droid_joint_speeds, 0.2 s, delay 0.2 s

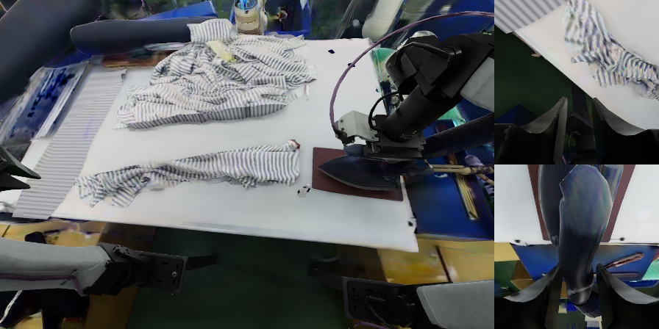R joints 10 101 86 -75 0 -80, 318 -277 136, 0 0 -100, 100 1 0, 38. L joints 60 98 89 -72 7 8, 170 565 166, 19 8 -98, 77 -63 10, 28. Camera 72 2 566, 40 11 -91, 11 -99 -7

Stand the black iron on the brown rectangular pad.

[0.00, 0.01, -0.10, 0.11, 0.00, 0.00, 1.00, 0.00, 0.00, 0.00, 0.00, 0.00, 0.00, 0.67]
